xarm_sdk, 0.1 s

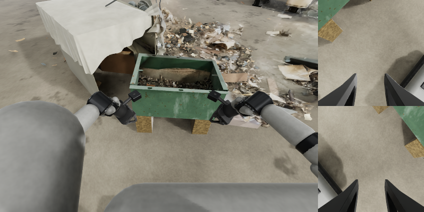R 534 -192 345, 32 39 -87, 77 -64 -1, 35. L 535 187 345, 32 -39 -86, -77 -64 1, 35. Base. Camera 63 58 915, 69 1 -72, 0 -100 -1
right.set_servo_cartesian([533.6, -192.3, 344.6, -179.6, -30.0, 50.2])
right.set_gripper_position(330)
left.set_servo_cartesian([534.8, 187.2, 344.8, 179.4, -30.2, -50.0])
left.set_gripper_position(335)
base.move(0.0, 0.0, 0.0)

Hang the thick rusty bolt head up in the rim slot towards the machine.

right.set_servo_cartesian([533.4, -192.2, 344.4, -179.6, -30.0, 50.2])
right.set_gripper_position(334)
left.set_servo_cartesian([534.5, 187.2, 344.6, 179.4, -30.3, -49.9])
left.set_gripper_position(341)
base.move(10.0, -1.8, 0.0)
